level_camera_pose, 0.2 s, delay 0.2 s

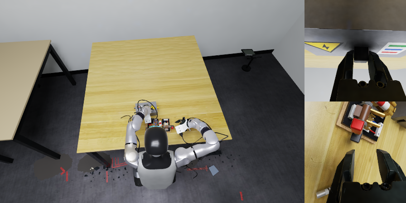R 167 1088 483, -57 76 31, -36 -57 74, 31. L -62 1118 649, -8 77 64, -99 0 -12, 20. Camera 1181, -1 85 53, 100 1 0
R542772371443576531464443574031 L484780412492577564401500488020

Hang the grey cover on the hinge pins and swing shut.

R544772371446578532464445575031 L484780412492577564401500488006
